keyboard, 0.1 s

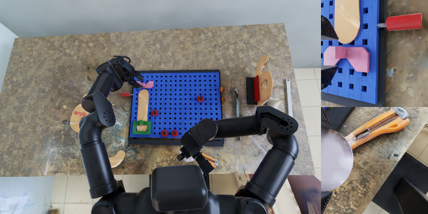R 50 1050 55, -1 100 -7, -81 -5 -58, 93. L -218 1047 465, 35 94 -1, 3 0 100, 42. Camera 1127, -9 95 28, 100 9 0

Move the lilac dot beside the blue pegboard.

R> a17 f10 s4 i1 q3 x15
